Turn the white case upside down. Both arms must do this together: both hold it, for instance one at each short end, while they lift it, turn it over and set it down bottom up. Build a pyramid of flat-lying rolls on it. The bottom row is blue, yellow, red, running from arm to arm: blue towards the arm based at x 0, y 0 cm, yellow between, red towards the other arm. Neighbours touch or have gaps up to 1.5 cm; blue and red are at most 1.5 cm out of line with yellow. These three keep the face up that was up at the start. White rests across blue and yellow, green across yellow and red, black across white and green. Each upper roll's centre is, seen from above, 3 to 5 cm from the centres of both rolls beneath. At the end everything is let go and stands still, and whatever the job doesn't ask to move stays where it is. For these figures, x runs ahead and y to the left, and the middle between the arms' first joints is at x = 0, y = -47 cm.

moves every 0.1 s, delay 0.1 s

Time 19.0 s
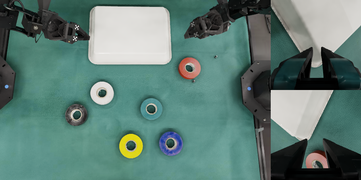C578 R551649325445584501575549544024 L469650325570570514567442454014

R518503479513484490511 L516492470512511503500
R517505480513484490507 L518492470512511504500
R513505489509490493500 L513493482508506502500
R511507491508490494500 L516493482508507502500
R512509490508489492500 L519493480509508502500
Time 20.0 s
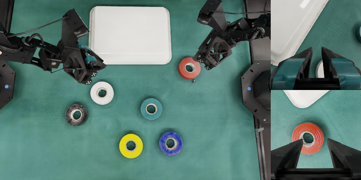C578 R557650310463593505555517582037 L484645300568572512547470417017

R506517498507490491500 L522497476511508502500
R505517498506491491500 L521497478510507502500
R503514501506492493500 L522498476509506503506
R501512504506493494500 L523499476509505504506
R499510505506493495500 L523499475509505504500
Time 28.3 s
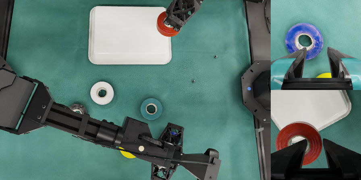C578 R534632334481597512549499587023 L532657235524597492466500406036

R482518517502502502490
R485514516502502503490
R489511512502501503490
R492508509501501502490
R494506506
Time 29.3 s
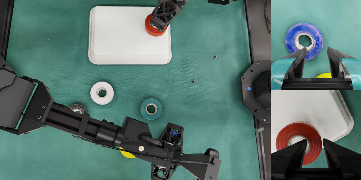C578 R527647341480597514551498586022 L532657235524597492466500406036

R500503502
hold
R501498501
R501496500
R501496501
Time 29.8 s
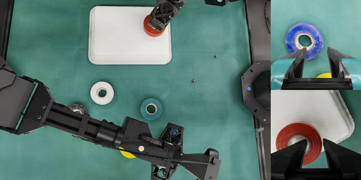C578 R526649342479597514551498586022 L532657235524597492466500406036

R501495501
R502495500
R502496500
R500495500
R500494501
R499495501
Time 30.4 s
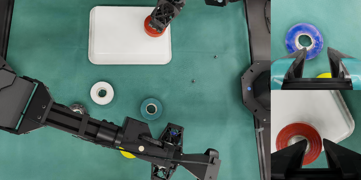C578 R526649341480597514551498586022 L532657235524597492466500406036

R500497500
hold
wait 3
L503509500
L505519500
L505523498
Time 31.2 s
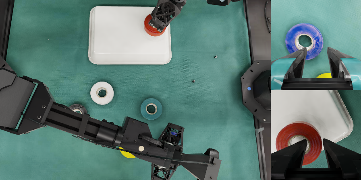C578 R526648342479597515551498586022 L533657235525596491466500406036

L504527499
R501504499 L504524498
R503510498 L505523499
R502512498 L503518498
R501513498 L500515499
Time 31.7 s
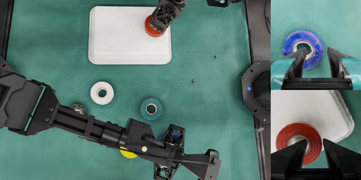C578 R527649341479597515551498586022 L535662234526596491466500406036

R500514499 L499513500
R500514500 L499513501
R498514500 L499513500
R498512501 L498513500
R498510501 L499509500
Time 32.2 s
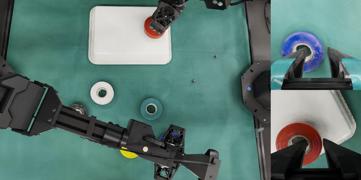C578 R527652342478596515551498586022 L535664234525596491466500406036

R499507501 L500505501
R498505501 L499503499
R497504501 L499501500
R497504501499500499519 L500501500500500501472
R498502501499500500519 L500500500500500500472
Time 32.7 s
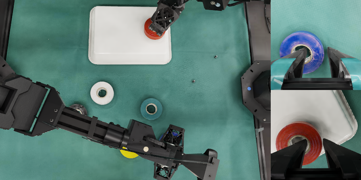C578 R527654341479597515551498586024 L535665234524597492466500406030

R499501500500500500513 L500500500500500500484
L500501500500500500485
L499500500500500500485
L499500500500500500485
hold
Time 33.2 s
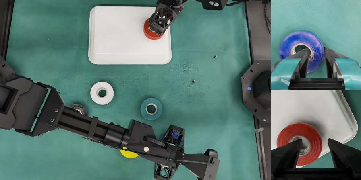C578 R526654342479597515551498586040 L535666234524597491466500406024

R499492501501500501500 L496490503
R498484502502500503500 L493480504500498501490
R497478502503500505500 L485471509500497500490
R496473502503500506500 L480463514500495499490
R497474502503500506500 L481459516499495497490
R499477501503500505500 L478464520499495497490
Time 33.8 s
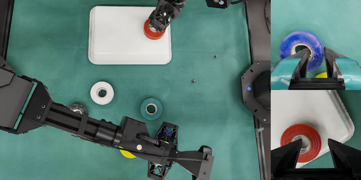C578 R525649342475595517552498586040 L528660237522597493469500405024

R501479499503500504500 L475470525499494498490
R502480499503500504500 L474472528500493498490
R503487498502500503500 L482478520500495498490
R504493486500498501500 L482481521500495498490
R505498474499495499500 L477483524500494498490
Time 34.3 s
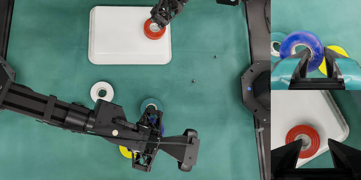C578 R525642342470593520551498586040 L518652245523597494476500403024

R505499464499493499500 L474481528500493498490
R502499470499493499500 L482484523500495498490
R507499468499493499500 L483487523500494499490
R513500464499493498500 L479488526499493499490
R516501457499491497500 L475486530500493499490
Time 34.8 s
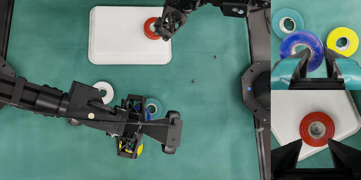C578 R527642332471594516545498589040 L508647255524597496483500401024

R512501466499493498500 L482489525500494499490
R513501467499492498500 L483491525500494499490
R515502464499492498500 L480492528500493499490
R517503457499490497500 L477491533500492499490
R512502465499491498500 L484493527500494499490
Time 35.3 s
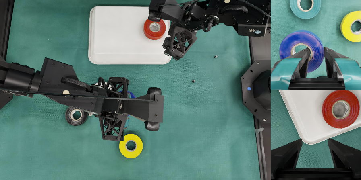C578 R532642317472595512534498594040 L498643266525597498492500400024

R511503466499491498500 L484495527500494500490
R512505463499490497500 L482496530500493500490
R512505456499487497500 L479495535500492500490
R509504465500489498500 L485497528500494500490
R507505466500489497500 L486497529500494500490
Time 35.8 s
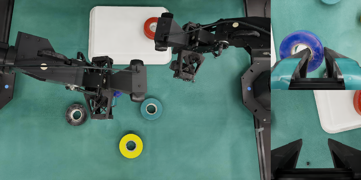C578 R535643302473596507520498598040 L490641278525597501503500400024

R504507462500488497500 L485499532500494500490
R503507456499486497500 L484498538501492500490
R504506465499489497500 L488500529501494500490
R501508467500489497500 L490500530500495500490
R496510464500488497500 L490502533500494501490
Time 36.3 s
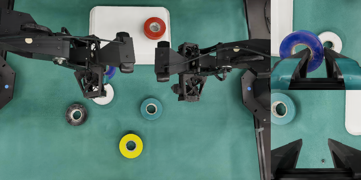C578 R535643287473596502504499600040 L485640291526597503512500401024

R491510458500486497500 L490501541500492501490
R492506468500489498500 L492502532500494501490
R488505470500491499500 L494503531500495501490
R483506469500491499500 L496504533500494501490
R480507463500490499500 L497505540500493500490
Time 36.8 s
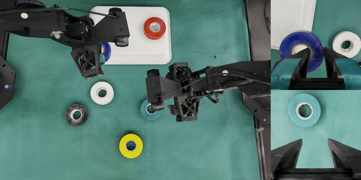C578 R531647273476597498488499599040 L481640305525597505521500402024

R485505470500491499500 L498505533500494500490
R483506472500493499500 L503508532500494501490
R478507471500493500500 L508511533500494501490
R474508467500492501500 L510512539500494501490
R481506474500494501500 L508509532500495501490
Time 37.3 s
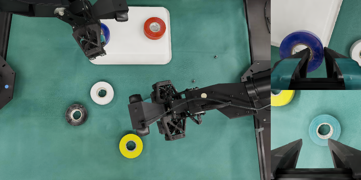C578 R521649261477597496478499597040 L481641319525596508530500405024

R479506475500495501500 L509513526500495501490
R475507476500496501500 L511516520500495501490
R474509475500496501500 L511519519499495501490
R478507477500496501500 L509516518500495500490
R482507481500497501500 L506511513500496500490
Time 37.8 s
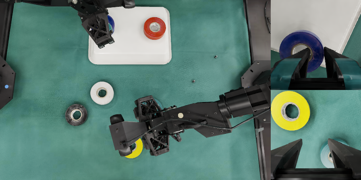C578 R511653252476597494472498596040 L485646328524597510536500407024

R486507486 L504506507
R489506489 L503504504
R491504490 L503503504
R493503490 L502504504
R494503490500498500500 L502504504
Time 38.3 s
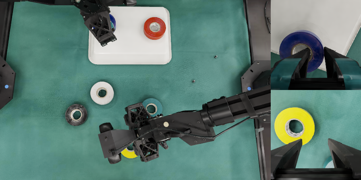C578 R505657249475597494470498595040 L486648330524597510538500408024

R494502491 L501502503
R494502491 L501501502
R495502491
R497500492
R499498493
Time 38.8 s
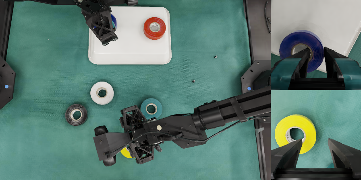C578 R502659247476597494470498595040 L486648331524597510539500408024

R501497494
R501498494
R501498495
R501497495
R500498495
R500498497
R500498499
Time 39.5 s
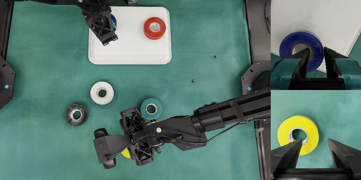C578 R502659246476597494469498595040 L486648331524597510539500408024

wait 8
R500503498
R500507496500499500500
R499511496 L498505500
R498515496 L496510499
R497518497 L496514499
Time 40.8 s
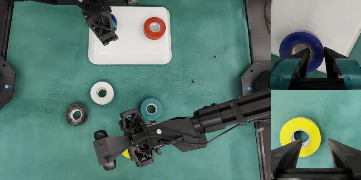C578 R502660245475597494468498595040 L486649331524596511539500408024

R496516497 L496516499
R497511497 L497515499
R499507498 L497514499
R500506498 L498511499
R500506498 L499509500
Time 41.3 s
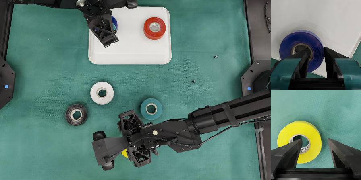C578 R500663244475597494468498595040 L487653331525596511539500408024

R500506498 L499507499
R500506498 L499504499
R500504499 L499502499
R500502500
R500501500500500500469 L499502499499500501516
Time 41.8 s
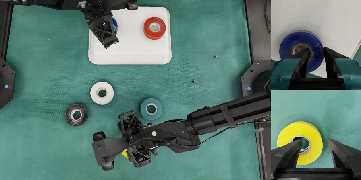C578 R500664244476597494468498595040 L487654331524597510539500408024

R501501500500500500469 L499502499500500500516
R501501500500500500482 L499501500500500500512
R501501500500500500488
R501501500500500500488
R501501500500500500488
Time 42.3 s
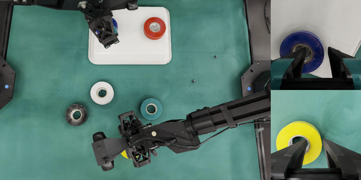C578 R500664244475597494468498595022 L487654331524597510539500408038

hold
R504490503500501499490 L500493500500500499500
R506479505500502499490 L502484501501500497500
R513470511500504500490 L503478501502500495500
R518463517499506502490 L503475501503500494500
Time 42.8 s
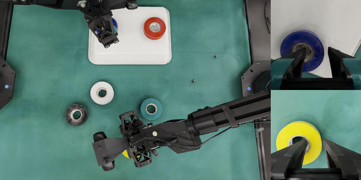C578 R502662244477597494469498595022 L487653331525596510540500408038

R520463522499506502490 L503476501503500494500
R521468529500507501490 L502478501503501495500
R522474534500508501490 L501479500502501495500
R523477537500509501490 L500480499502500495500
R516482528500507501490 L499484500502500496500
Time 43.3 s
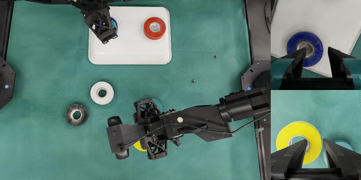C578 R511650253475597495476499597022 L487645332531594513539500408038

R516486529500507500490 L498490489501503498500
R518487534500508500490 L495495479501505499500
R519486540500509500490 L495498471501507500500
R513489533500507500490 L498498474501506499500
R512491533500507500490 L497499471500507499500
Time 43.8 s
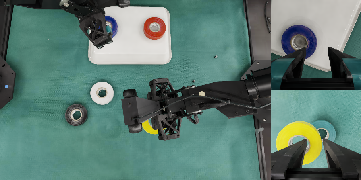C578 R519644265475597498486499599022 L485644326532594512535500406038

R513493536500508500490 L495500466500509500500
R514491542500509500490 L494500460500510500500
R510493535500508500490 L497499467500509499500
R508495535500508500490 L496499468501509499500
R507496537500508499490 L495502466500510500500
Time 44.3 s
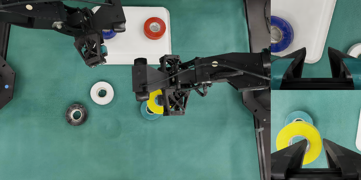C578 R523640279474597500497499600022 L483645313533594508525500403038

R507496544500509499490 L494503460500511500500
R505497536500508499490 L496502467500509500500
R502498536500508500490 L495503468500509500500
R500499537500508500490 L494505466500510500500
R498498544500510500490 L494506461500512500500
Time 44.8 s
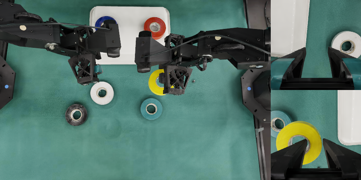C578 R525639293475597503507499600022 L480647300533594504512500401038

R497498536500508500490 L496504468500510500500
R492500535500507500490 L497506470500510501500
R489501537500508500490 L496510468501510502500
R487501543500509500490 L495514463501512502500
R491500535500508500490 L495514469500510503500
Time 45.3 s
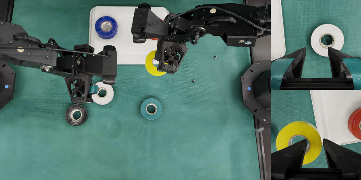C578 R523639308475597506518499598022 L478650286532595499498500400038

R489501534500507500490 L497518478500507504500
R484503535500507500490 L500522484500505504500
R481503541500509500490 L502525483501506505500
R487502534500508500490 L503518484501505503500
R485503533500507500490 L503509489500504501500
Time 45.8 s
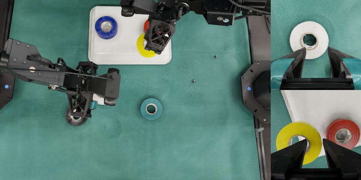C578 R518640323476597508528499596022 L477658278526597497489500401038

R481505534500507500490 L503503495
R480506534500508500490 L503501497
R484504532500508500490 L503500497
R491501522501505500490 L502500497
R492503517501504500490 L502500497
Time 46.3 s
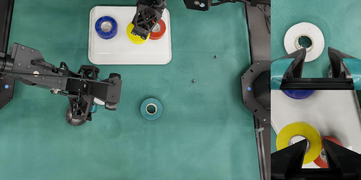C578 R511643334478597510537499593022 L477660276525597496488500401038

R491504515500505501490 L502500498
R491505515500505501490 L501500498
R493504515501504501490
R494503515501504501490
R495502514501504501490
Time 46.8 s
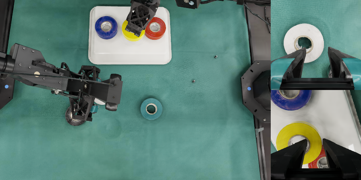C578 R507646337478597511540498592022 L478660276525597496487500401038

R495501514500504501490
R495500513500504501490
R495500513501504501490
R497499511
R499498508
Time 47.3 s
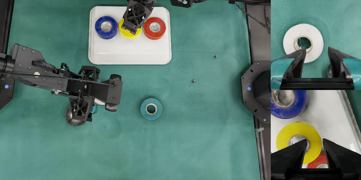C578 R505648340479597512543498590022 L478660276526597496487500401038

R499497508
R500496507
R500496507
R500496508
R500497507
R500498504
hold
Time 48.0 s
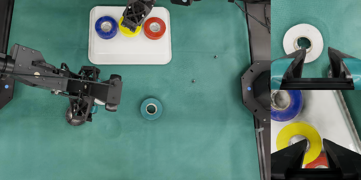C578 R505648341478597513544498590022 L478660276526597496487500401038

hold
hold
R502504499
R506509500
R506513499
R506514499
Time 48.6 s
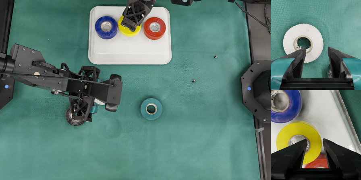C578 R505648342477596514545498589022 L478660276526597496487500401038

R504513498 L502504500
R503514498 L503509501
R503512499 L504513500
R503511499 L504514500
R503508499 L505512500
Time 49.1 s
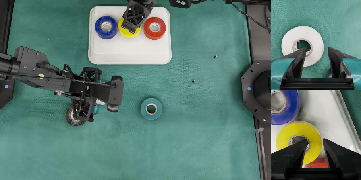C578 R505652342477596514545498589022 L479663276526597496487500401038

R503505498 L506510500
R503504499 L504506500
R503504499 L502503500
R503504499
R503504498
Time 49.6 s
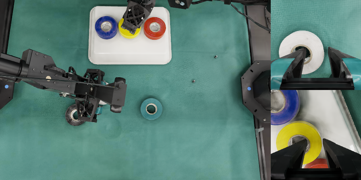C578 R505652342477596514545498589022 L480666276526597496487500401038

R502502500499500499519 L500500500500500500470
R501502500499500500519 L500501500500500501470
R500500500500500500513 L500500500500500500482
L500500500500499500484
L499500500500500500484
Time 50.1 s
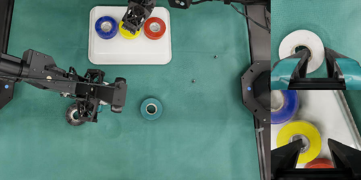C578 R506653342478597513545498589039 L481666276526597496487500401025

L499500500501500500484
L500500501
R500492500501499501500 L498490501500499500490
R499484500501499503500 L497480501500498500490
R498475500502500505500 L498480501
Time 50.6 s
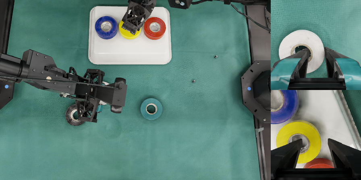C578 R506653342478597513545498589039 L480665276525597497487500401025

R496466502503500507500 L501486500
R498465501504500507500 L502492500
R500467500503500507500 L503493500
R504477488502498504500 L497479502500498498490
R506486476501496502500 L490466505500496499490
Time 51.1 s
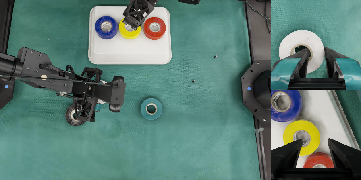C578 R506644342472595516545498590039 L479662276524597497488500401025

R506493469501494501500 L487462507500496499490
R505495460500492501500 L481467512500495500490
R507496457500492501500 L476471518500494500490
R509496456500492501500 L473472522500493500490
R505496470500494501500 L481482516500495501490
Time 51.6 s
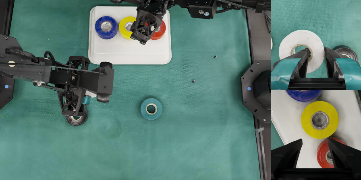C578 R510643329472595513537498593039 L473646280526597499494500400025

R505497470500493501500 L484486520500495501490
R507499466500492501500 L484486527500494501490
R508499458500491501500 L482483535500492501490
R504498467501493501500 L487489524500494501490
R505499468501492501500 L495493526500495501490
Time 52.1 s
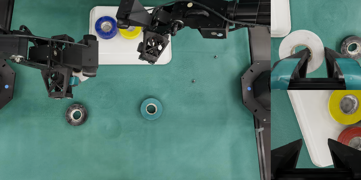C578 R514644315471595510527498596039 L467638291527596501504500400025

R507501466500491500500 L501495530500495501490
R509502459500490500500 L506493540500492501490
R505501469500493501500 L506495529500494501490
R505502468500492501500 L512499526500494501490
R507503466500491501500 L519501528499494501490
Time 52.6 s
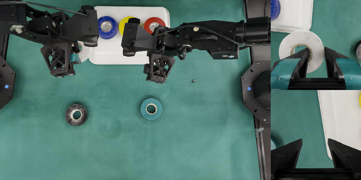C578 R517646301471595507516498599039 L467635303526597504513500401025

R509506459500489500500 L523501535500493500490
R506503468500492500500 L516501527500495500490
R505506469500492500500 L519502524500495500490
R506510468500491499500 L525503524500495500490
R507513461500489499500 L530504529500494500490
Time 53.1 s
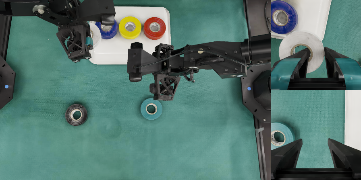C578 R519649288471596503504498600039 L476635314525597506521500402025

R505510470499492499500 L521504522500495501490
R503515478500494498500 L521505522500495501490
R501520483500495497500 L525507521500495500490
R501522483500495497500 L526507523500494500490
R501521484500495497500 L523506521500494500490
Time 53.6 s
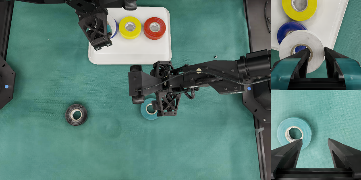C578 R520654278472596500494498600039 L486638323524597507527500404025

R501514489500497498500 L514504514500496500490
R502507493 L511505510
R501504495 L510507508500497500490
R502504496 L510507509500497500490
R501503496 L509506509
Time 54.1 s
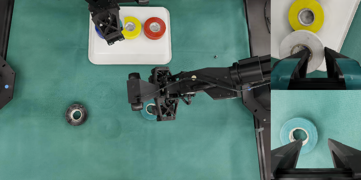C578 R520657276474597499491498600039 L492641327524597508532500405025

R501503496 L508505508500497499490
R502503496 L508504508500497499490
R501502498 L508503508
L508503508501498499490
L506502507
